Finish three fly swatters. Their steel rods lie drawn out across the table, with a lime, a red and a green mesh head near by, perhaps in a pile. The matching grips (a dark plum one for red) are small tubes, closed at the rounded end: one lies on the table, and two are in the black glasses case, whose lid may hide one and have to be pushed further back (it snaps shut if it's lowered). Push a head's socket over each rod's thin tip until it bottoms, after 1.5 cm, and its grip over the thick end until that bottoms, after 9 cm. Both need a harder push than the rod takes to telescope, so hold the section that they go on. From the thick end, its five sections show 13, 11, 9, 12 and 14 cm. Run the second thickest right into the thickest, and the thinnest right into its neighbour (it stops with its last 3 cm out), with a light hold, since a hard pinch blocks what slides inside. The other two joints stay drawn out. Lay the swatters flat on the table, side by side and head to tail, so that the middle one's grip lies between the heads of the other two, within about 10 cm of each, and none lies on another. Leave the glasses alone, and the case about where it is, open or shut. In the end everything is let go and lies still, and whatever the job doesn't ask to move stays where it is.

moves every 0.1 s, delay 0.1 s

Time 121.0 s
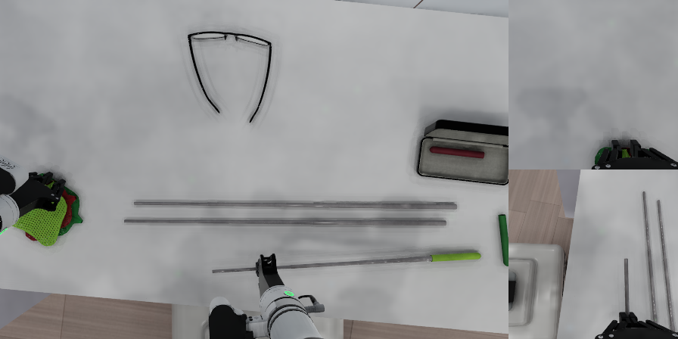C593 R497703198482598510498489599004e564624181 L404712235513597523587500450020e396613166

L501502500
L501502501
L500503501
L500503500
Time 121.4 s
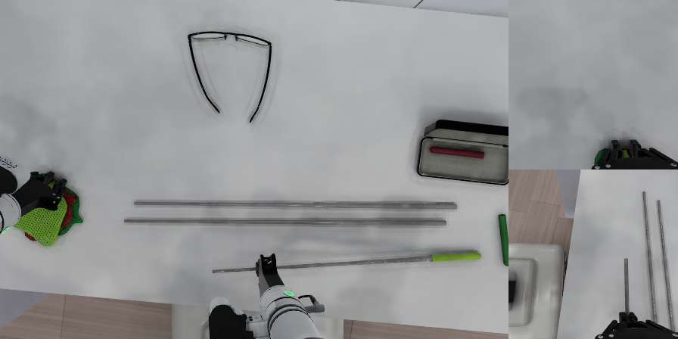C593 R497703198482598510498489599004e564624181 L404712235513597523587501450020e397613166

L501502500
L502502500
L501503500
L501503500
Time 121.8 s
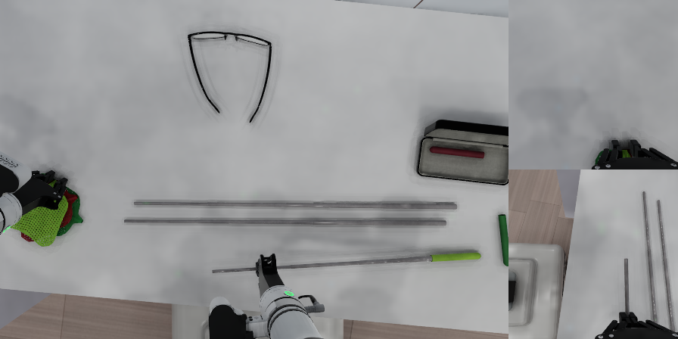C593 R497703198482598510498489599004e564624181 L404713236513596523587501450020e397614167

L500500500
L500500500
hold
hold
